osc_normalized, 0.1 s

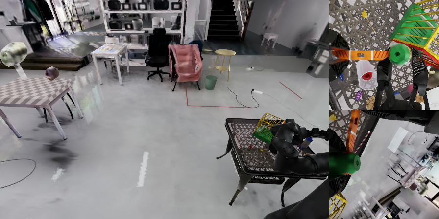R 395 68 205, 60 74 -30, 72 -33 61, 35. L 303 125 186, 23 -46 -86, -59 -77 25, 15. Camera -163 1197 1055, 77 -23 -59, -29 -96 0

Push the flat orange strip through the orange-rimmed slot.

[0.004, 0.000, 0.006, 0.000, 0.000, 0.000, 1.00, 0.007, -0.007, -0.013, -0.030, -0.037, 0.010, 1.00]
